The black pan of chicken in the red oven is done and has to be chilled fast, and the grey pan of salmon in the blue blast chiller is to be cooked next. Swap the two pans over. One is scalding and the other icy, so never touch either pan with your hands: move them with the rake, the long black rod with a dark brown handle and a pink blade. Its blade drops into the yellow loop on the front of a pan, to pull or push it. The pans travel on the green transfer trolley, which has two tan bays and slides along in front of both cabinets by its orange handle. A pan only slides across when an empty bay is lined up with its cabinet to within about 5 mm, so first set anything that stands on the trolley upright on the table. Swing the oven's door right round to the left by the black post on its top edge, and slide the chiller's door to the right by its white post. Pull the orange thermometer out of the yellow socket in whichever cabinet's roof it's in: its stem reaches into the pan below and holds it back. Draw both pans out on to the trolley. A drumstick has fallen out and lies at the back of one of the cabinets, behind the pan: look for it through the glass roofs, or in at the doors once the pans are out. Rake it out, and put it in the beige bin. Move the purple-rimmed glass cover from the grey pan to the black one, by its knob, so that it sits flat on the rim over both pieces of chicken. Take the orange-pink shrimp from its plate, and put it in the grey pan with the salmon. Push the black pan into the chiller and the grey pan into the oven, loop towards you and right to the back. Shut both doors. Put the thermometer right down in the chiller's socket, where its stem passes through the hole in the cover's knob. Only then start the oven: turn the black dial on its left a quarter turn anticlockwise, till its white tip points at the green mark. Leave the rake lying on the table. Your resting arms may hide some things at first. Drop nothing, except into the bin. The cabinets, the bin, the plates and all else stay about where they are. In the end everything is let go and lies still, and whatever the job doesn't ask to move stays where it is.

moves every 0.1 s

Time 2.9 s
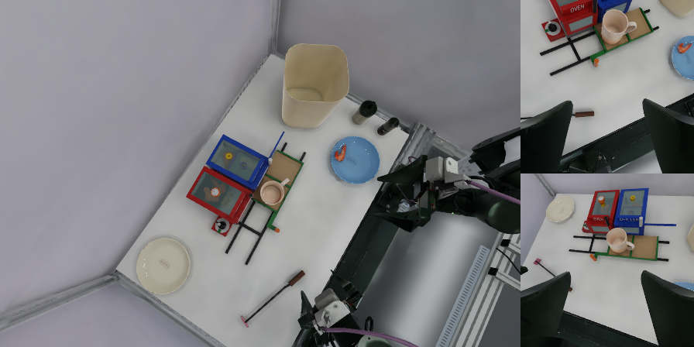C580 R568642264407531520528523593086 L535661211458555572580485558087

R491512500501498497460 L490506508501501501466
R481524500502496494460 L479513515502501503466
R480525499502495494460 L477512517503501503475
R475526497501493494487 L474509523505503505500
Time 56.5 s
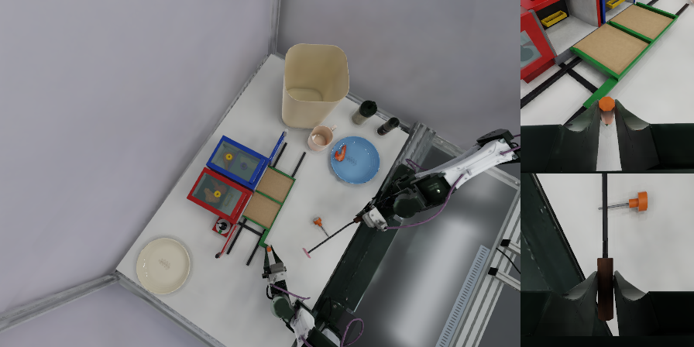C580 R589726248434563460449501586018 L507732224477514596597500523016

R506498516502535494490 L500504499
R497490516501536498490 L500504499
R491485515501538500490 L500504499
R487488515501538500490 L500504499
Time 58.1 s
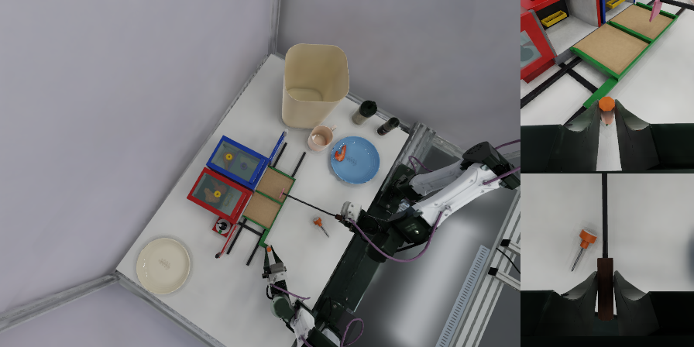C580 R571721251433569528541503591018 L507732224477514596597500523016

R488502518505506502490 L500504499
R489501517505505502490 L500504499
R492504517506504501490 L500504499
R495507518507503499490 L500504499
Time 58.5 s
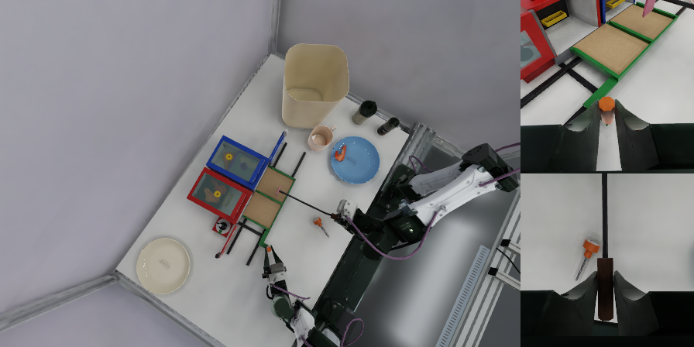C580 R566722251432567529544507589018 L507732224477514596597500523016

R496508519507503499490 L500504499
R498509519507503498490 L500504499
R501508518507502498490 L500504499
R503506516507502498490 L500504499
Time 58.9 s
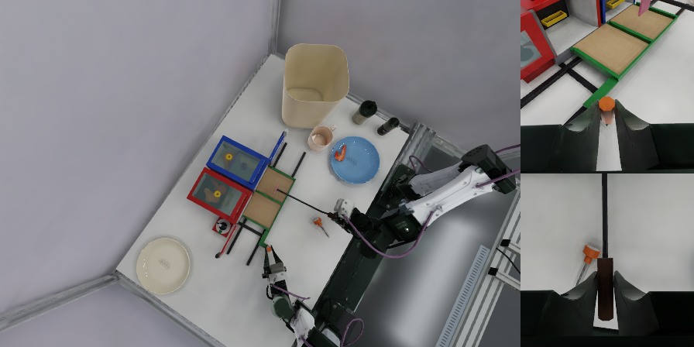C580 R565723252431567529545507589018 L507732224477514596597500523016

R504505516507502498490 L500504499
R504503516507502497490 L500504499
R504503516507502497490 L500504499
R504503515506502497490 L500504499
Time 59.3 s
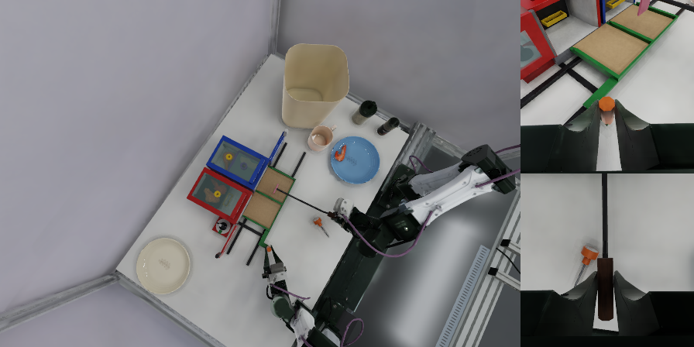C580 R564723253432567530545506589018 L507732224477514596597500523016

R505503513506502498490 L500504499
R505503509505502498490 L500504499
R503501506503501499490 L500504499
R501500502 L500504499
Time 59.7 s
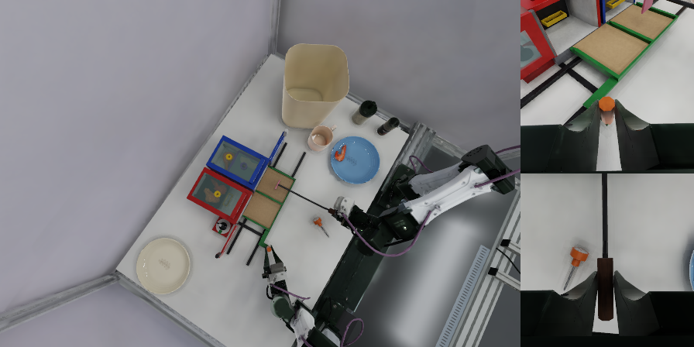C580 R566724256434566534546500589018 L507732224477514596597500523016

L500504499
L500504499
L500504499
L500504499
R487498502500498501490 L500504499
R477496504500496502490 L500504499
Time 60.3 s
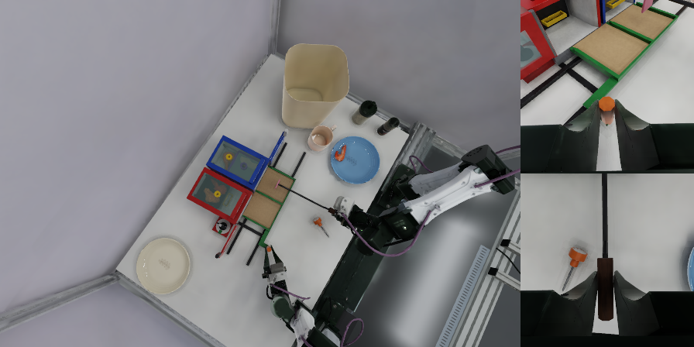C580 R566724256434566535546500589018 L507732224477514596597500523016

R475496503499496502490 L500504499
R474495501498496502490 L500504499
R476494497496496502490 L500504499
R476493496495496502490 L500504499
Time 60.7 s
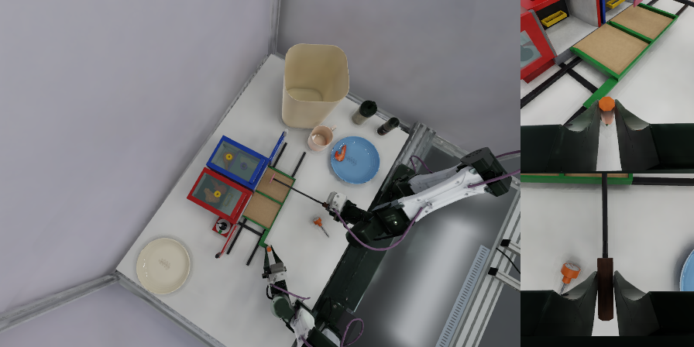C580 R560725262435565538547495588018 L507732224477514596597500523016

R476491495495496503490 L500504499
R479490492494496503490 L500504499
R481490491494497503490 L500504499
R482490492494498503490 L500504499
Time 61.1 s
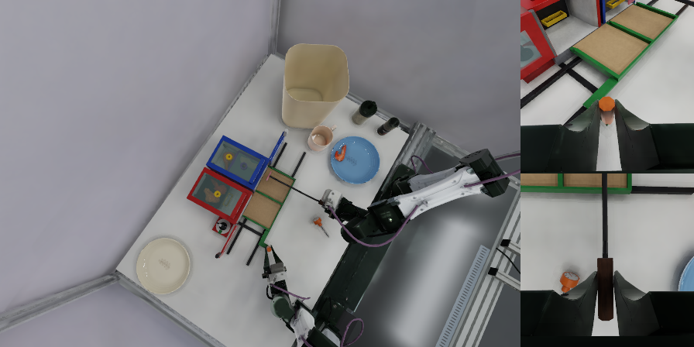C580 R557725264435566538547495588018 L507732224477514596597500523016

R483491494494499503490 L500504499
R483491495494499503490 L500504499
R483492495494499503490 L500504499
R485492492494498504490 L500504499
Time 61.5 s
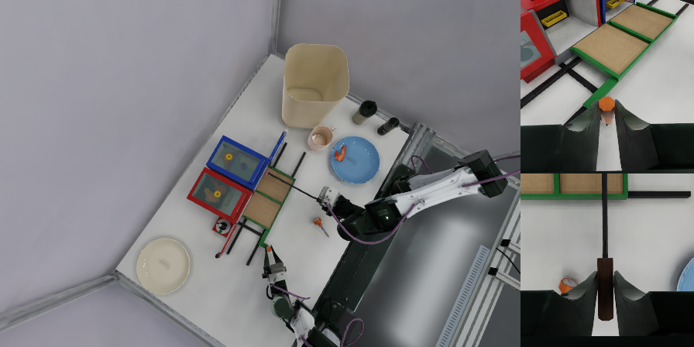C580 R555725266436566540548494587018 L507732224477514596597500523016

R486492490494498504490 L500504499
R488491488494497504490 L500504499
R489492488494497503490 L500504499
R489492488495497503490 L500504499
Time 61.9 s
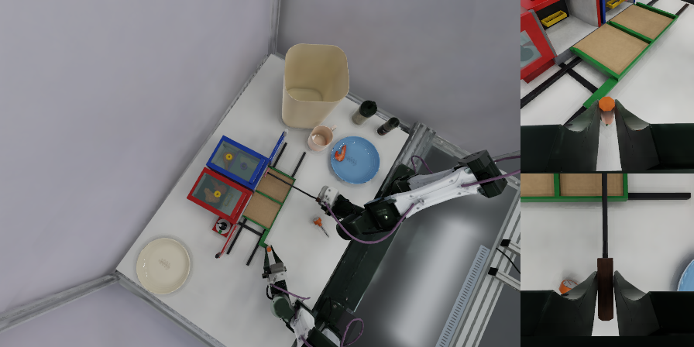C580 R555724266436566539548495587018 L507732224477514596597500523016

R489492488495497503490 L500504499
R490493490495498503490 L500504499
R494495493496498503490 L500504499
R497498496 L500504499
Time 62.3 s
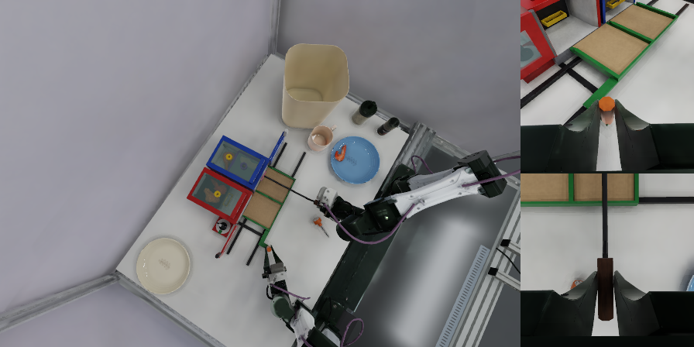C580 R552723263433566536547500588018 L507732224477514596597500523016

L500504499
L500504499
R501500502 L500504499
R502500502 L500504499
R502500502 L500504499
R502500502 L500504499
R502500502 L500504499
R502501502 L500504499
R502501501 L500504499
R502501501 L500504499
L500504499
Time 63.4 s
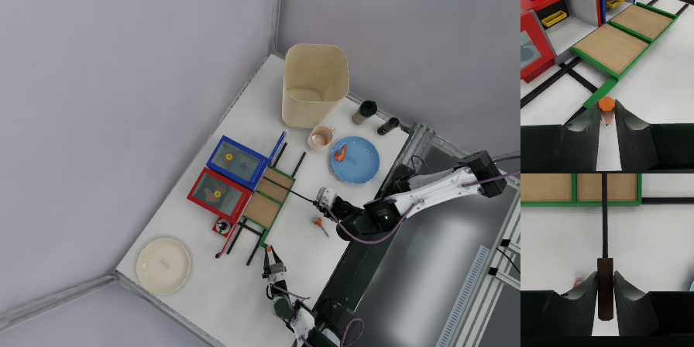C580 R552723263433566534546501589018 L507732224477514596597500523016

L500504499
L500504499
L500504499
L500504499
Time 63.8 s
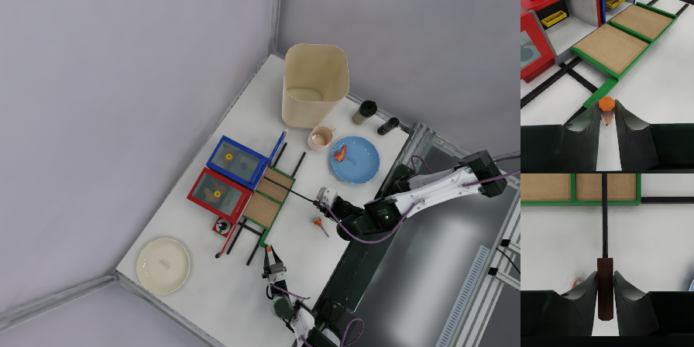C580 R552723263433566534546501589018 L507732224477514596597500523016

L500504499
L500504499
R495499502 L500504499
R491499503500499500490 L500504499
R490499503 L500504499
R488499503 L500504499
R488500501 L500504499
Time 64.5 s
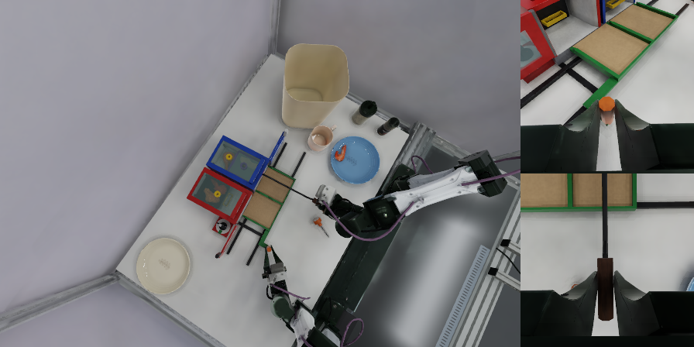C580 R551722265433565535547500588018 L507732224477514596597500523016

R486500500499499500490 L500504499
R487500499 L500504499
R488503498 L500504499
R490505497499499499490 L500504499
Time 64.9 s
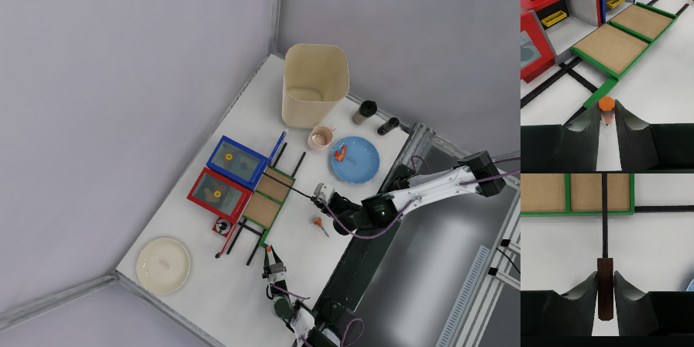C580 R550723267433565536547500588018 L507732224477514596597500523016

R491506497 L500504499
R492506497 L500504499
R493505497 L500504499
R494504497 L500504499
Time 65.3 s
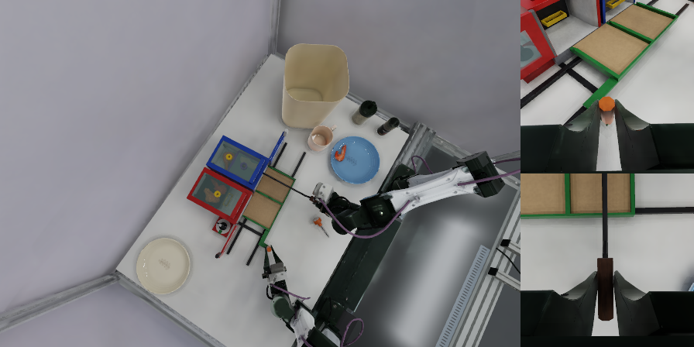C580 R549723267433564536548500588018 L507732224477514596597500523016

R494504496 L500504499
R495504496 L500504499
R495504496 L500504499
R495503496 L500504499
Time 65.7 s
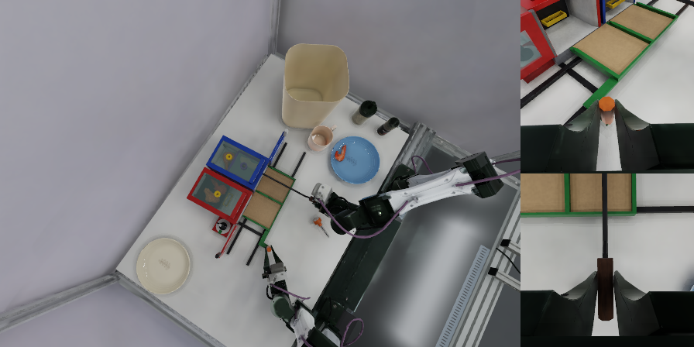C580 R548724267433565536547499588018 L507732224477514596597500523016

R495500497 L500504499
R496497498 L500504499
R498497499 L500504499
R499498500 L500504499
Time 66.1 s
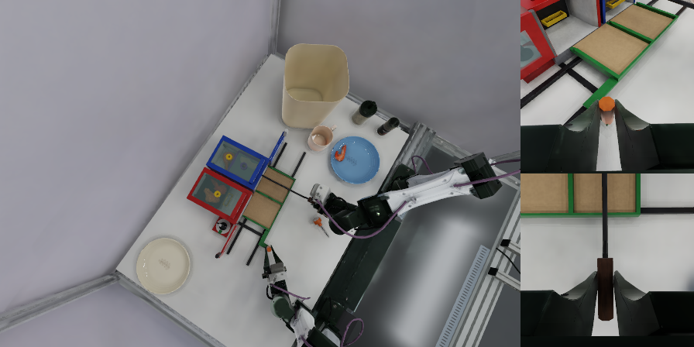C580 R547724266433566535546500589018 L507732224477514596597500523016

L500504499
L500504499
R501505500501500498490 L500504499
R501510500501501497490 L500504499
R502512501502501496490 L500504499
R502511501502501497490 L500504499
R503506502 L500504499
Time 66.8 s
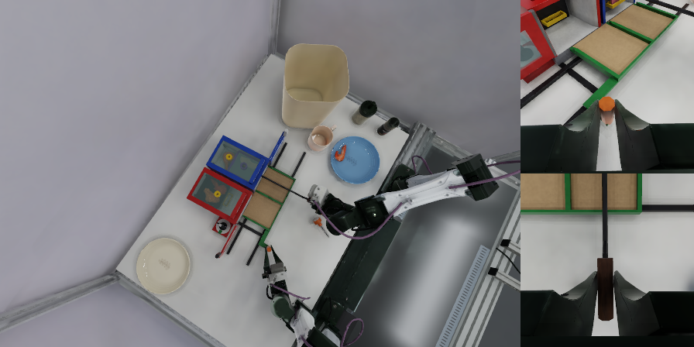C580 R547727266435567536546498589018 L507732224477514596597500523016

R505502500 L500504499
R507502498 L500504499
R508502497500502499490 L500504499
R510502496 L500504499
R511502495501501499490 L500504499
R511501494 L500504499
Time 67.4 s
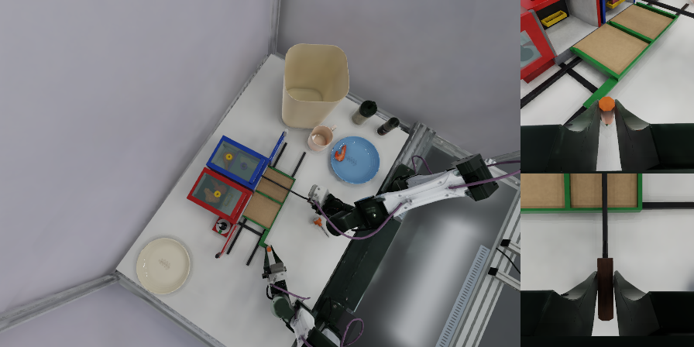C580 R548727265435568535547499588018 L507732224477514596597500523016

R510501495 L500504499
R510501499 L500504499
R509500500 L500504499
R509501500 L500504499
R509501500 L500504499
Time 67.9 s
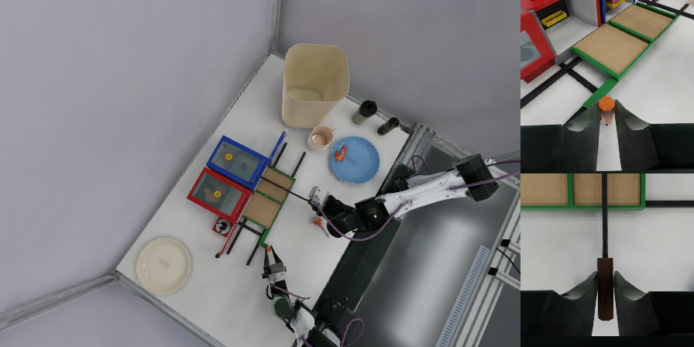C580 R548727264435568535547499588018 L507732224477514596597500523016

R509501500 L500504499
R509501501 L500504499
R507501502 L500504499
R506500503 L500504499
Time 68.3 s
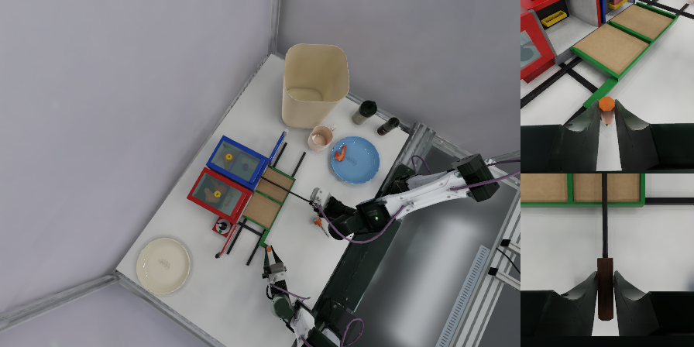C580 R549727264435567536547498588018 L507732224477514596597500523016

R504501503 L500504499
R503501503 L500504499
R501502502 L500504499
L500504499
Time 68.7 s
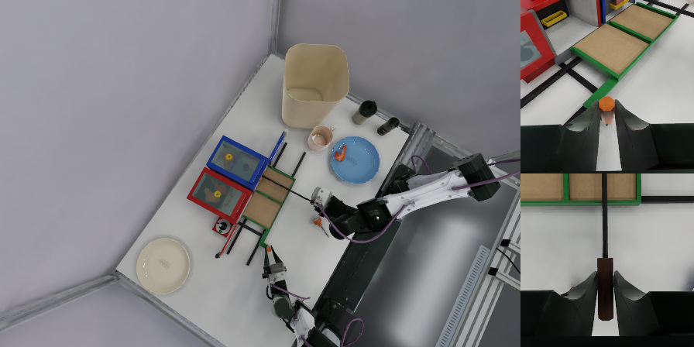C580 R550727264436567537547497588018 L507732224477514596597500523016

L500504499
L500504499
L500504499
R505504498499501503490 L500504499
R510507496498502505490 L500504499
R517509493498502505490 L500504499
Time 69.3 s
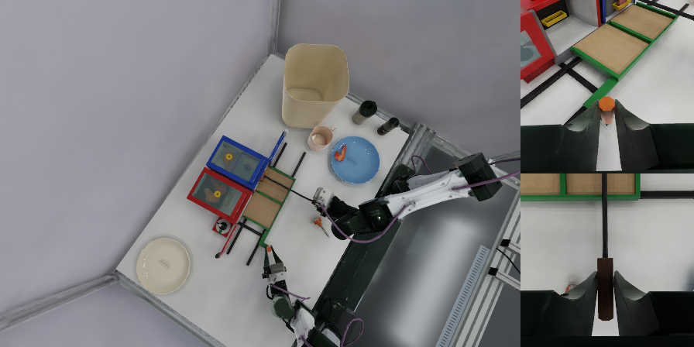C580 R553729264435567537547498588018 L507732224477514596597500523016

R520507491498503505490 L500504499
R522503490499503503490 L500504499
R523501489499503502490 L500504499
R524499489500503501490 L500504499
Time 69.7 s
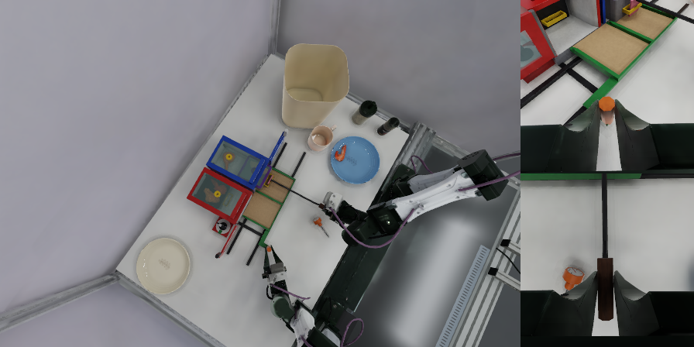C580 R560730260433565536548500588018 L507732224477514596597500523016

R526500490500503500490 L500504499
R526500491 L500504499
R525500492 L500504499
R519501496 L500504499
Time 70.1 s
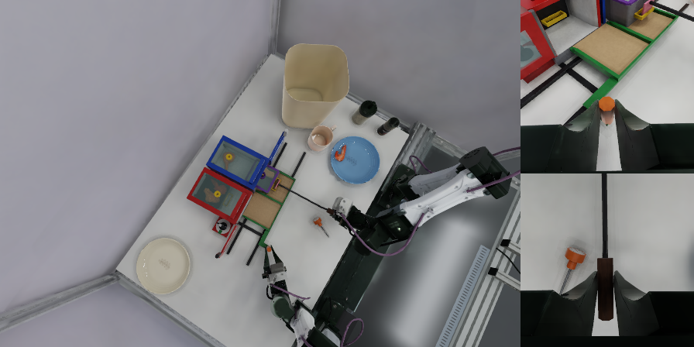C580 R566730256433565536548501588018 L507732224477514596597500523016

R517500498 L500504499
R515500499 L500504499
R515499498 L500504499
R512500500 L500504499
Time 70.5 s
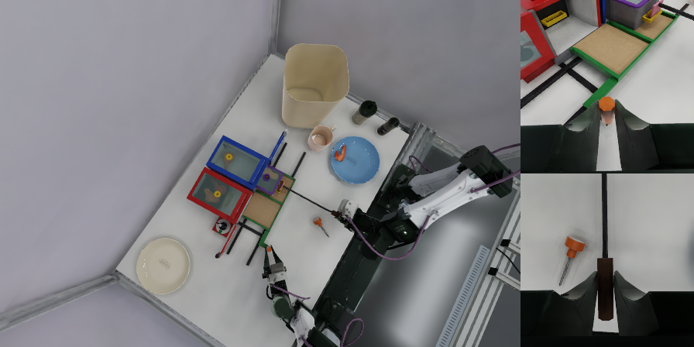C580 R570730254433565536548501588018 L507732224477514596597500523016

R509499499502501499490 L500504499
R507499499501500500490 L500504499
R507498497 L500504499
R507497496501499500490 L500504499
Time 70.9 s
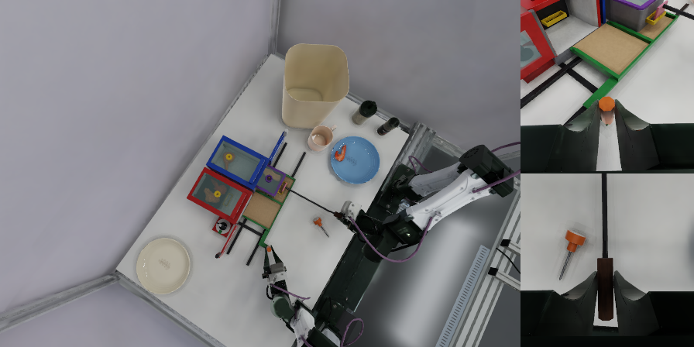C580 R572730253433565536548501588018 L507732224477514596597500523016

R506497495 L500504499
R504498497 L500504499
R502498498 L500504499
R500498499 L500504499
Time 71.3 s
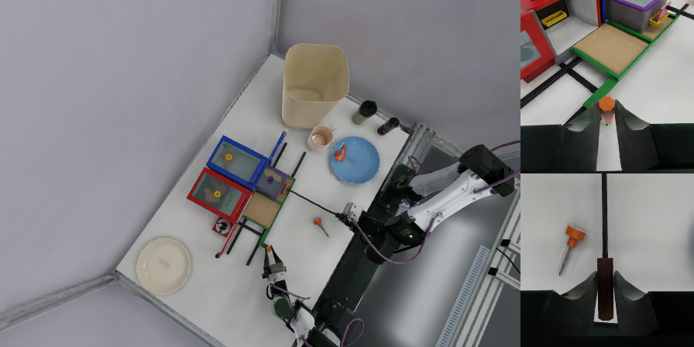C580 R574729252433565535547501588018 L507732224477514596597500523016

R500498499 L500504499
R500498499 L500504499
R500498499 L500504499
R500498499 L500504499
R499498499 L500504499
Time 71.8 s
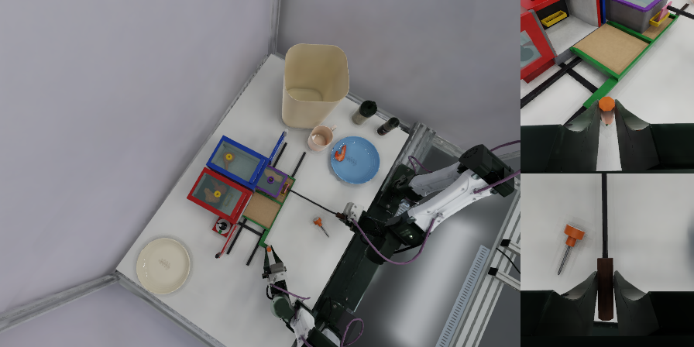C580 R574729252433565536547500588018 L507732224477514596597500523016

R498498499 L500504499
R498498499 L500504499
R498499499 L500504499
L500504499
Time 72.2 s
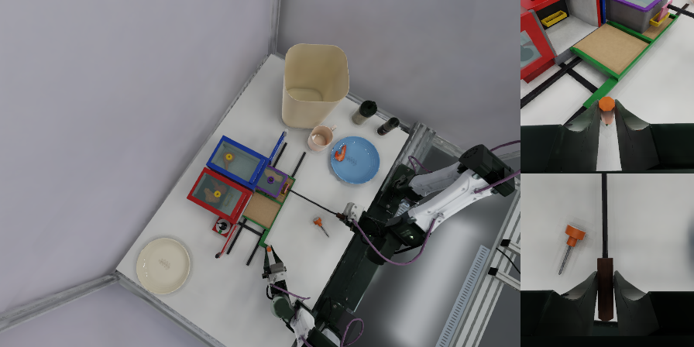C580 R574729252433565536547500588018 L507732224477514596597500523016

L500504499
L500504499
R505500499 L500504499
R511500499500502499490 L500504499
R515500497 L500504499
R517499496 L500504499
R516499495500500499490 L500504499
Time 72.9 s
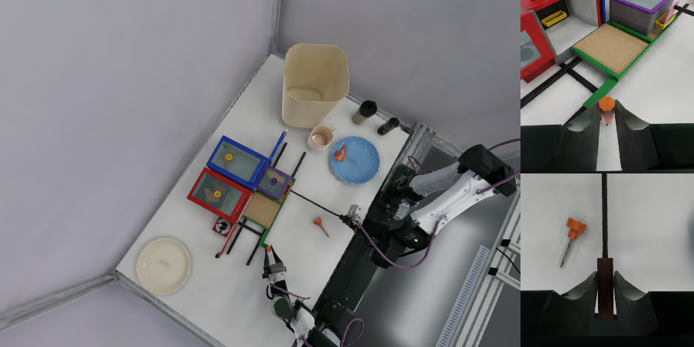C580 R577728250433565536548501588018 L507732224477514596597500523016

R515499494 L500504499
R511500497501499499490 L500504499
R508501500 L500504499
R504496505502500498490 L500504499
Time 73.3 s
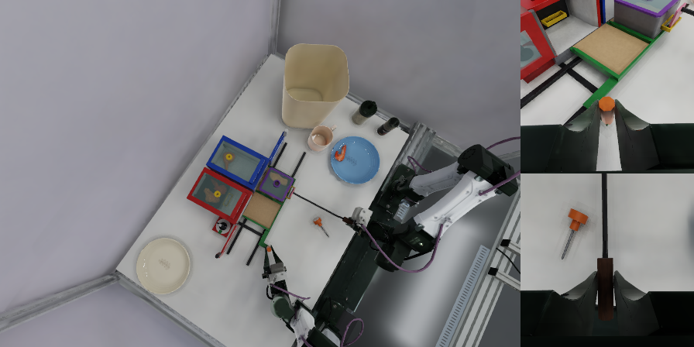C580 R580728248432565535547501588018 L507732224477514596597500523016

R502490508502500497490 L500504499
R501484505501500498490 L500504499
R499479503500500500490 L500504499
R500484502 L500504499
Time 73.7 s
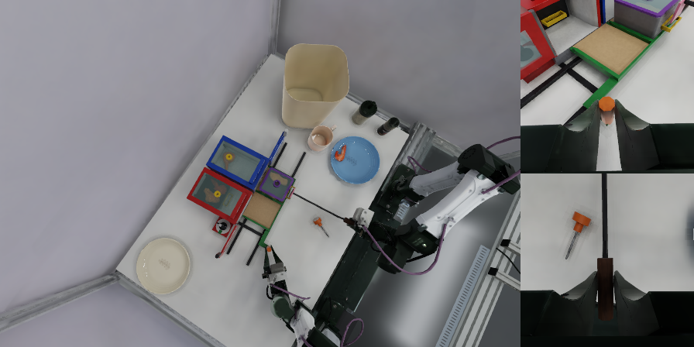C580 R579724247432565535547501588018 L507732224477514596597500523016

R502490504 L500504499
R503496506 L500504499
R503498506 L500504499
R502498505 L500504499
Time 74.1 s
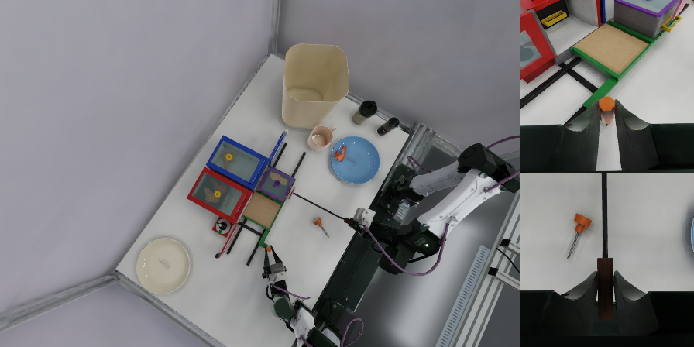C580 R579723247432565535547501588018 L507732224477514596597500523016

R502498505 L500504499
R502498504 L500504499
R501499504 L500504499
R501501503 L500504499
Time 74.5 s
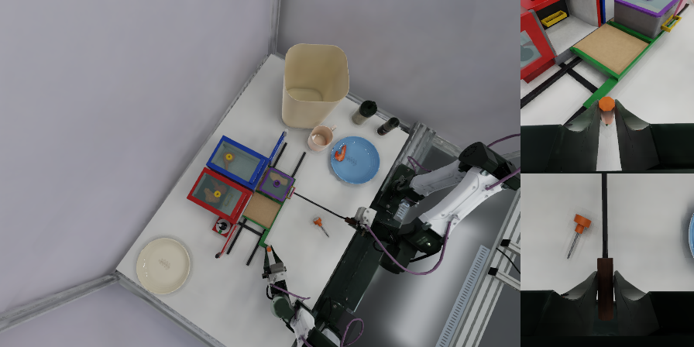C580 R580722248432565534546502589018 L507732224477514596597500523016

R500502502 L500504499
R500502502 L500504499
R500502501 L500504499
R501502501 L500504499
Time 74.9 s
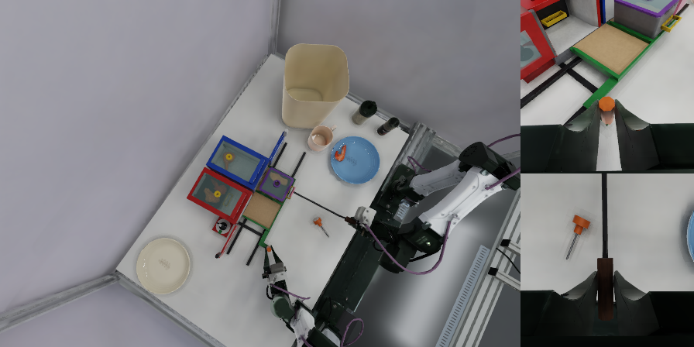C580 R579721248432565535546501589018 L507732224477514596597500523016

R501502500 L500504499
R501502500 L500504499
R501502500 L500504499
R501502500 L500504499
R501502500 L500504499
R501502500 L500504499
R501502500 L500504499
R503493491500500498490 L497503493
R506485481 L494502487
R496475473 L493502483
R485469467 L493502483
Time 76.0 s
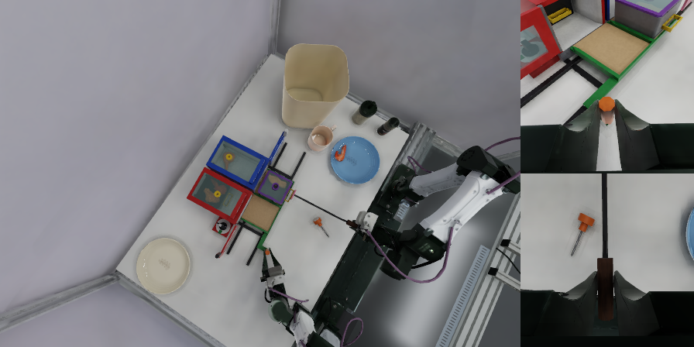C580 R579717244433565536546499589018 L505732221476515596597500524016

R478468471 L494502486
R482476480 L497502491
R479484479 L499502495
R475490478500500499490 L500502498
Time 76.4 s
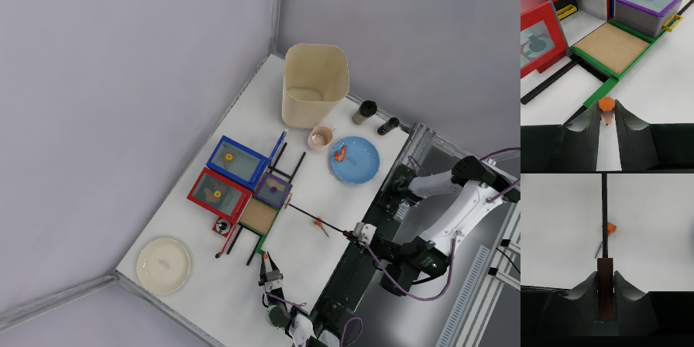C580 R572710236433565535547501588018 L504732218476515596597500524016

R468491472 L501502499
R473493475 L501502499
R474501475498499500490 L501502499
R474509476 L501502499
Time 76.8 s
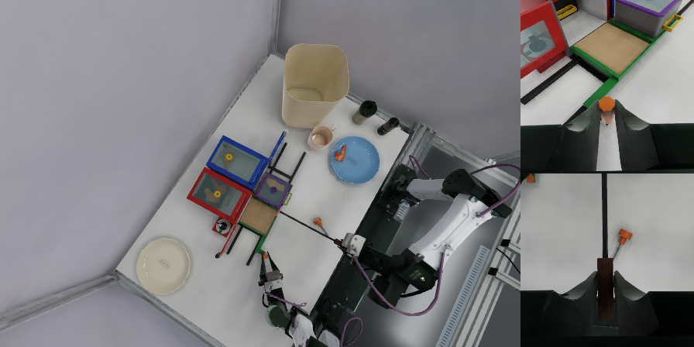C580 R565710230433565536547499588018 L504732218476515596597500524016

R469515471497499501490 L501502499
R472514472496498502490 L501502499
R472514477495498503490 L501502499
R473511483494498503490 L501502499
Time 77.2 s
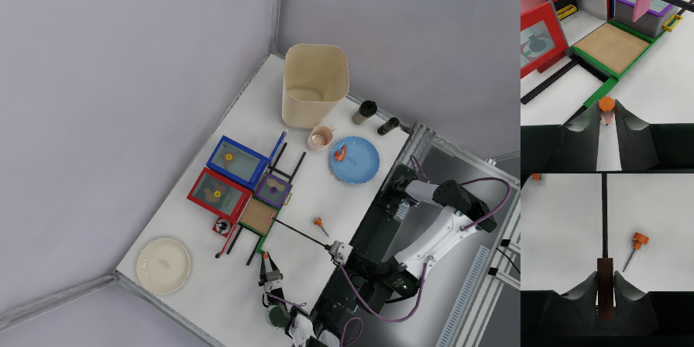C580 R558716225433565537547498588018 L504732218476515596597500524016

R472510485494498503490 L501502499
R474511487494498503490 L501502499
R481508487495497502490 L501502499
R486507491496498501490
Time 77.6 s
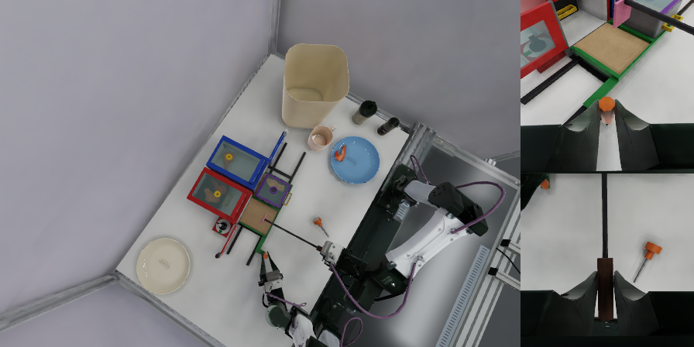C580 R552719223432564535547501589018 L504732218476515596597500524016

R491508496497499500490 L501502499
R493510499 L501502499
R494512501499500498490 L501502499
R494512501 L501502499
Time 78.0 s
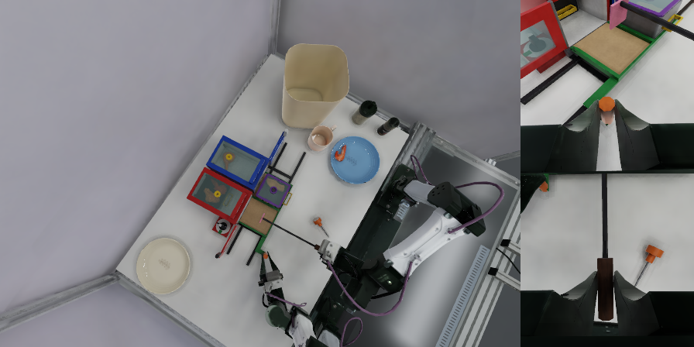C580 R551721224432564535547501588018 L504732218476515596597500524016

R494511500 L501502499
R495511501499500498490 L501502499
R496509498 L501502499
R496506496 L501502499
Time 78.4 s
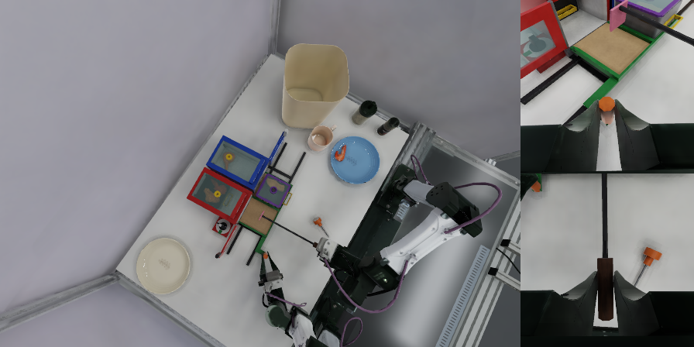C580 R550723226433565537548500588018 L504732218476515596597500524016

R496505495 L501502499
R497503495 L501502499
R497503495 L501502499
R497503495 L501502499
R497502495 L501502499
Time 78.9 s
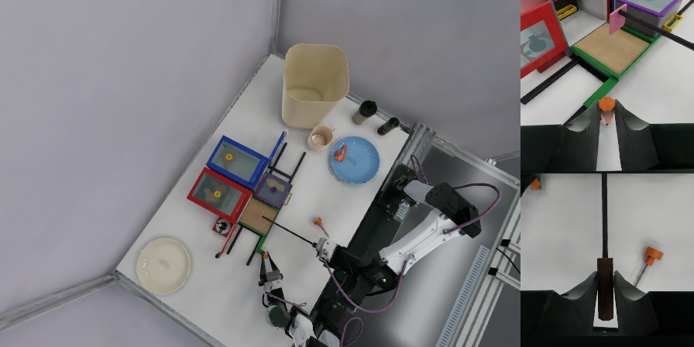C580 R550724226434565536548499588018 L504732218476515596597500524016

R497502496 L501502499
R498500497 L501502499
R498498498 L501502499
R498497499 L501502499
